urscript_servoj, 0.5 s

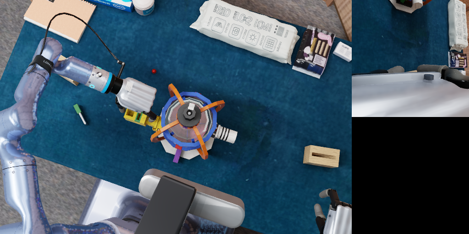R joints 19 -46 -22 -115 -85 105 6, 307 -385 284, 39 52 -76, 88 2 47, 20, tips -23 86 132, -28 124 131, -29 84 76, -47 87 73, -63 88 64. L joints -62 -78 -6 -32 155 87 -64, 369 160 178, -50 -1 -87, 4 -100 -1, 73, tips 33 63 138, 38 153 134, 36 85 76, 53 87 71, 71 91 66. Camera 214 -22 1363, 16 6 -99, 35 -94 0
servoj([0.3299, -0.7983, -0.3834, -2.0143, -1.4832, 1.8328, 0.1125]) # right
rq_move(204) # right
set_thumb([-0.023, 0.086, 0.132]) # right
set_index([-0.028, 0.124, 0.131]) # right
set_middle([-0.029, 0.084, 0.076]) # right
set_ring([-0.047, 0.087, 0.073]) # right
set_little([-0.063, 0.088, 0.064]) # right
servoj([-1.0852, -1.3646, -0.1045, -0.5623, 2.6986, 1.5134, -1.1244]) # left
rq_move(66) # left
set_thumb([0.033, 0.063, 0.138]) # left
set_index([0.038, 0.153, 0.134]) # left
set_middle([0.036, 0.085, 0.076]) # left
set_ring([0.053, 0.087, 0.071]) # left
set_little([0.071, 0.091, 0.066]) # left

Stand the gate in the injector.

rq_move(188) # right
servoj([-1.0807, -1.2373, -0.1141, -0.6431, 2.6667, 1.4977, -1.1511]) # left
rq_move(48) # left
